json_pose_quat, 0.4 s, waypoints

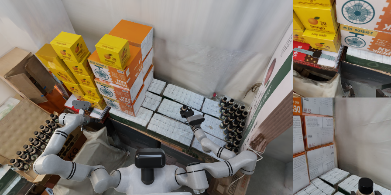R 453 -269 198, 92 21 -32, 22 -97 0, 41. L 359 333 274, 42 -7 -90, -17 -99 0, 46. Camera -141 -12 1303, 54 1 -84, -3 -100 -2
{"right": {"position": [0.453, -0.269, 0.198], "rotation": [0.064, -0.809, -0.091, -0.578], "gripper": 0.041}, "left": {"position": [0.359, 0.333, 0.274], "rotation": [0.020, 0.972, -0.083, 0.218], "gripper": 0.046}}

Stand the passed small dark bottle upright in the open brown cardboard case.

{"right": {"position": [0.414, -0.172, 0.199], "rotation": [0.186, -0.772, -0.266, -0.546], "gripper": 0.000}, "left": {"position": [0.352, 0.244, 0.277], "rotation": [0.071, 0.926, -0.300, 0.218]}}
